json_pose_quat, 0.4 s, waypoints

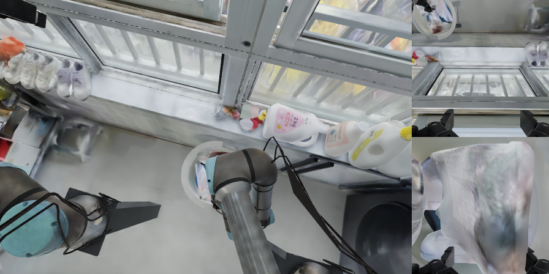R 217 -13 -210, 17 31 -93, -90 -34 -27, 88. L 373 404 766, 46 0 -89, 0 100 0, 88. Camera 155 3 1097, 26 7 -96, 27 -96 0
{"right": {"position": [0.217, -0.013, -0.210], "rotation": [0.179, -0.817, 0.547, 0.017], "gripper": 0.088}, "left": {"position": [0.373, 0.404, 0.766], "rotation": [0.235, -0.001, 0.972, -0.001], "gripper": 0.088}}

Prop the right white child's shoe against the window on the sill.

{"right": {"position": [0.222, -0.003, -0.217], "rotation": [0.179, -0.818, 0.547, 0.018]}}
